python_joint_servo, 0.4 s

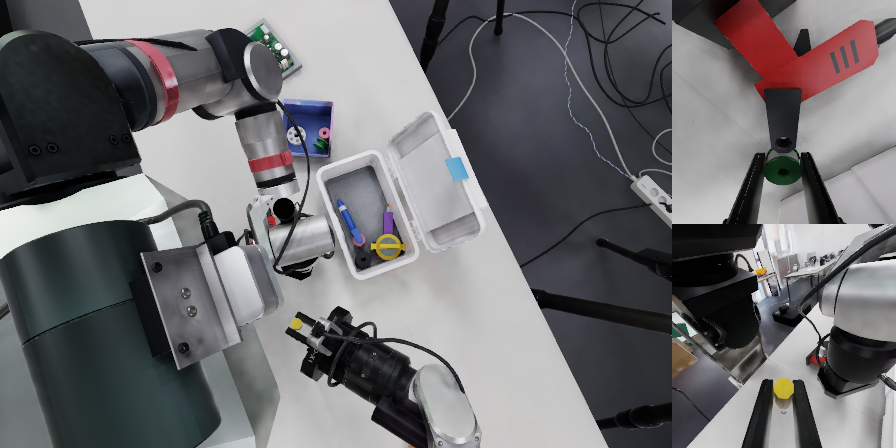R joints -66 -63 98 -104 26 -48 -29, 96 -61 225, -60 73 -33, 80 56 -20, 18. L joints -56 31 -92 -101 -148 -69 35, 149 68 33, 0 0 -100, 66 75 0, 35. Camera 182 -23 918, 6 14 -99, 91 -40 0
right.servo_j([-1.148, -1.103, 1.707, -1.821, 0.454, -0.838, -0.513])
right.gripper.move(0.018)
left.servo_j([-0.971, 0.536, -1.598, -1.765, -2.580, -1.211, 0.606])
left.gripper.move(0.035)

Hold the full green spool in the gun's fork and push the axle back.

right.gripper.move(0.000)
left.servo_j([-0.953, 0.544, -1.611, -1.767, -2.603, -1.202, 0.594])
left.gripper.move(0.000)
